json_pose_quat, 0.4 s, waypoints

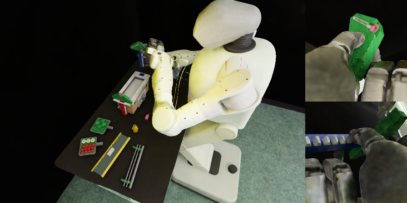R 518 -123 269, 28 87 40, -95 19 26, 20, tips -30 -83 197, -27 -108 198, -15 -76 100, 4 -80 92, 22 -87 79. L 500 -110 350, 98 -19 0, -19 -97 13, 19, tips -32 90 192, -31 117 192, -12 79 98, 5 80 91, 24 86 80. Camera 148 690 863, 22 -61 -76, -94 -34 0
{"right": {"position": [0.518, -0.123, 0.269], "rotation": [0.601, -0.255, 0.484, 0.583], "gripper": 0.020, "thumb": [-0.030, -0.083, 0.197], "index": [-0.027, -0.108, 0.198], "middle": [-0.015, -0.076, 0.100], "ring": [0.004, -0.080, 0.092], "little": [0.022, -0.087, 0.079]}, "left": {"position": [0.500, -0.110, 0.350], "rotation": [0.113, 0.706, -0.021, 0.699], "gripper": 0.019, "thumb": [-0.032, 0.090, 0.192], "index": [-0.031, 0.117, 0.192], "middle": [-0.012, 0.079, 0.098], "ring": [0.005, 0.080, 0.091], "little": [0.024, 0.086, 0.080]}}

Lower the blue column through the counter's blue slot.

{"right": {"position": [0.518, -0.124, 0.270], "rotation": [0.601, -0.255, 0.483, 0.583], "gripper": 0.006}, "left": {"position": [0.500, -0.111, 0.348], "rotation": [0.112, 0.707, -0.021, 0.698], "gripper": 0.003, "thumb": [-0.030, 0.092, 0.191], "index": [-0.030, 0.114, 0.191]}}
